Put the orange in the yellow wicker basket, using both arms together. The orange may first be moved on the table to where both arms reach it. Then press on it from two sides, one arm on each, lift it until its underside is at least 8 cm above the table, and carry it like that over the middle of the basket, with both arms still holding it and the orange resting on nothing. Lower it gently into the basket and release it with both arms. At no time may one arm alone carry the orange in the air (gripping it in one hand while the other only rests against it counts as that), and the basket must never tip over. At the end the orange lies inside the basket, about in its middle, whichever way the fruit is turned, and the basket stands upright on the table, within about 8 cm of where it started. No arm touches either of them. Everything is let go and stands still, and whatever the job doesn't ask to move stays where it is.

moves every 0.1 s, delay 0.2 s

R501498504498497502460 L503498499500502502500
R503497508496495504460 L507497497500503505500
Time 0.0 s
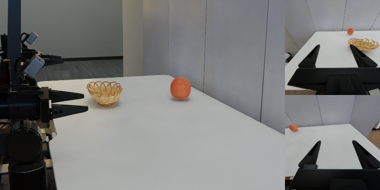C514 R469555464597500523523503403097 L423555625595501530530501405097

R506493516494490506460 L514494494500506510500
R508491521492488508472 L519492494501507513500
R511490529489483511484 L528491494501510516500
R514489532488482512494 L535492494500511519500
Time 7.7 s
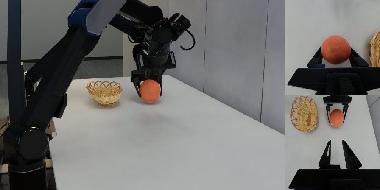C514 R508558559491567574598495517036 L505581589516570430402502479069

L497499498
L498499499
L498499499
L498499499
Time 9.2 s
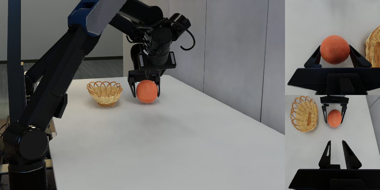C514 R508558559491567574598494517036 L502581588513570430402500481086

R494515530 L498485531500499497500
R494517538500498500500 L497482539500499496500
R494515535 L497482536500499496500
R495513529 L499484529500498497500
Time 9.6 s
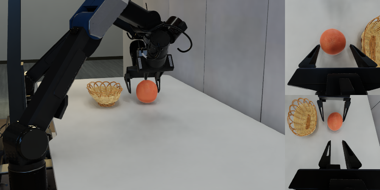C514 R506562567490567574598495517036 L500578595513570430401501483096

R498506516 L500491516
R499501507 L501496507
R500498502 L501499502
R500497501 L501499502
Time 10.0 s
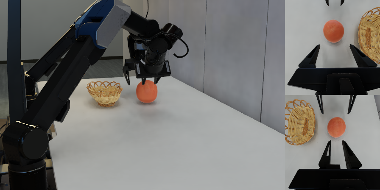C514 R504568576488567573598496519036 L499573604516570431402504482096

R500498501 L501499502
R500498501 L501499502
R500498501 L501499502
R500498501 L501499502
R500498501 L501499502
R500498501
hold
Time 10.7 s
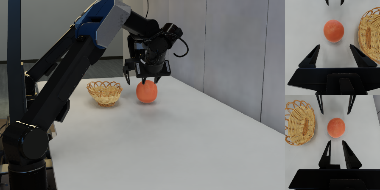C514 R504567576489567574598496519036 L499573604516570430402504481096

hold
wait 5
R501507501 L500504499500500500460
R501513502 L500509499500500500460
R500524503500500500500 L501510499500500499460
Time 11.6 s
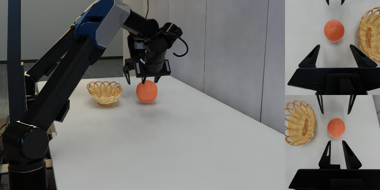C514 R505567576489566574598495519036 L499573604517570430402505481090

R500530505500499499500 L502510498500500499472
R499531507 L502511495500500499484
R498527509 L502514491500500500495
R497517511 L500511487
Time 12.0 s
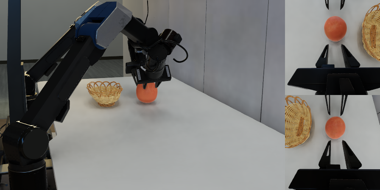C514 R505573578490565575598492519036 L500576605518570431402507481039

R497510512 L500507484
R498505511 L500503486
R498502510 L501500488
R499502505 L500499492
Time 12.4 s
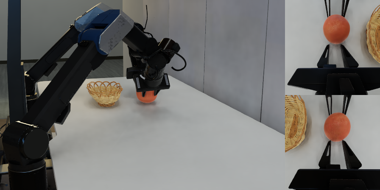C514 R504579582490566575598493519036 L501580601518570430402506480037

R498502503 L500499494
R497502503 L499499494
R497502502 L499499494
R497502502 L499499494
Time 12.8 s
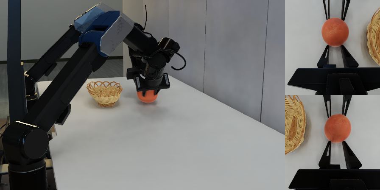C514 R505579583490566574598493519036 L502580600518570431402506480037

R497502502 L499499495
R498502503 L499499495
R498502502 L500499495
R498502502 L500499495
R498502502 L499500495
R498502502 L499500495
R498502502 L500499495
R498502502 L500499495
R498502502 L499500496
R498502502 L499500495
R498502502 L499500496
R498498502 L500497495
R498494502 L500495495
R498487502 L499490495
R498479502 L499486494
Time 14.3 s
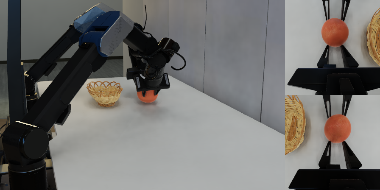C514 R505579584490567574598493519036 L501580600518570431402506480037

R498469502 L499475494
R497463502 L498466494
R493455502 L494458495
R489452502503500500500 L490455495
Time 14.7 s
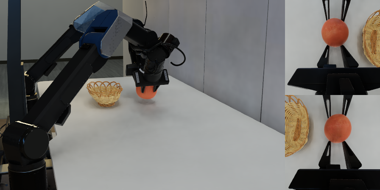C514 R504574583489568572598496519036 L500576599517571431402504480037

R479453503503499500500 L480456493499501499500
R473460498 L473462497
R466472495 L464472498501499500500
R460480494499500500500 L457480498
